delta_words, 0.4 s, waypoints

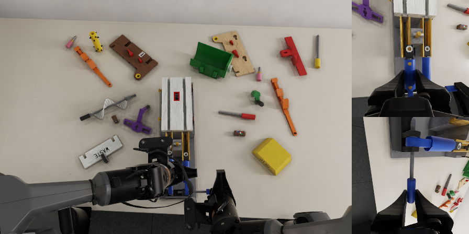R 109 755 90, 5 87 49, -2 -49 87, 14. L -22 727 142, 15 95 27, 99 -16 0, 20. Camera 840, -1 93 38, 100 1 0

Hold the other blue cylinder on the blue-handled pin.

R right 0 close 14 L left 2 down 5 tipaway 0 close 14
